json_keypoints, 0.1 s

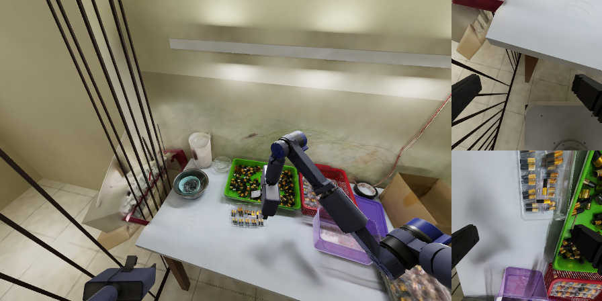R 561 -156 147, -1 0 -100, 99 -12 -1, 81. L 377 274 74, 60 -1 -80, 1 -100 2, 82. Base. Camera 173 -1 766, 75 -1 -66, 0 -100 1
{"right": {"points": [562.2, -156.1, 266.8, 511.0, -150.0, 147.1, 611.8, -162.2, 146.5]}, "left": {"points": [305.6, 276.1, 170.6, 377.5, 223.5, 75.4, 376.7, 325.4, 73.1]}, "base": [0.0, 0.0, 0.000]}

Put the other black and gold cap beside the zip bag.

{"done": true}
